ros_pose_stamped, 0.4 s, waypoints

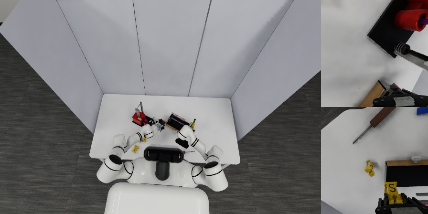R 398 -192 146, 46 -24 -85, 47 89 0, 36. L 469 13 60, 57 -30 -77, 82 30 49, 0. Camera -151 -2 1458, 48 3 -88, 7 -100 0
right_pose: {position: {x: 0.3978, y: -0.1923, z: 0.1458}, orientation: {x: 0.231, y: 0.934, z: -0.063, w: 0.264}}
right_gripper: {position: 0.0359}
left_pose: {position: {x: 0.4687, y: 0.0127, z: 0.0603}, orientation: {x: 0.588, y: 0.734, z: 0.066, w: 0.335}}
left_gripper: {position: 0.0000}

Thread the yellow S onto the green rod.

right_pose: {position: {x: 0.4023, y: -0.1934, z: 0.1457}, orientation: {x: 0.232, y: 0.934, z: -0.062, w: 0.264}}
right_gripper: {position: 0.0237}
left_pose: {position: {x: 0.4688, y: 0.0128, z: 0.0602}, orientation: {x: 0.588, y: 0.734, z: 0.066, w: 0.334}}
